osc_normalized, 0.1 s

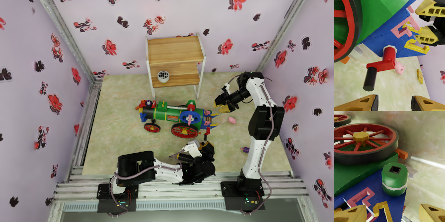R 379 -219 153, -13 71 -70, -9 -71 -70, 44. L 190 -132 131, 90 -37 -20, -10 -65 75, 30. Camera -129 44 961, 53 1 -85, -1 -100 -2

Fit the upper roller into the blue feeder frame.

[0.000, 0.000, 0.000, 0.000, 0.000, 0.000, 0.04, 0.000, 0.000, 0.000, 0.000, 0.000, 0.000, 0.35]
